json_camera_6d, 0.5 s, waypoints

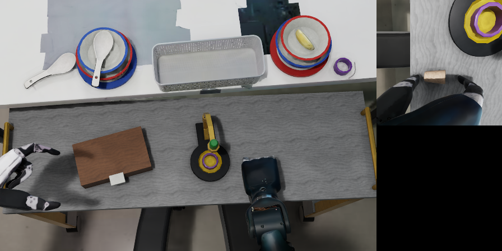R 146 133 1121, 1 28 96, -15 -95 28, 61, tips -3 78 171, -4 158 178, -13 98 123, -34 102 116, -48 104 110. L -249 97 829, 86 32 39, 18 -92 34, 77, tips 0 101 136, 1 204 131, 10 127 91, 27 127 89, 49 130 87. Camera 1004, 0 -28 -96
{"right": {"position": [0.146, 0.133, 1.121], "rotation": [-0.989, 0.143, -0.031, -0.146, -0.950, 0.276], "gripper": 0.061, "thumb": [-0.003, 0.078, 0.171], "index": [-0.004, 0.158, 0.178], "middle": [-0.013, 0.098, 0.123], "ring": [-0.034, 0.102, 0.116], "little": [-0.048, 0.104, 0.110]}, "left": {"position": [-0.249, 0.097, 0.829], "rotation": [-0.467, 0.222, 0.856, 0.185, -0.922, 0.340], "gripper": 0.077, "thumb": [0.000, 0.101, 0.136], "index": [0.001, 0.204, 0.131], "middle": [0.010, 0.127, 0.091], "ring": [0.027, 0.127, 0.089], "little": [0.049, 0.130, 0.087]}}

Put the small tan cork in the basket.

{"right": {"position": [0.145, 0.137, 1.122], "rotation": [-0.989, 0.141, -0.042, -0.147, -0.948, 0.282], "gripper": 0.042, "thumb": [-0.003, 0.084, 0.170], "index": [-0.004, 0.151, 0.178], "middle": [-0.013, 0.098, 0.123], "ring": [-0.034, 0.102, 0.116], "little": [-0.048, 0.104, 0.110]}, "left": {"position": [-0.249, 0.097, 0.829], "rotation": [-0.467, 0.222, 0.856, 0.185, -0.922, 0.340], "gripper": 0.077, "thumb": [0.000, 0.101, 0.136], "index": [0.001, 0.204, 0.131], "middle": [0.010, 0.127, 0.091], "ring": [0.027, 0.127, 0.089], "little": [0.049, 0.130, 0.087]}}
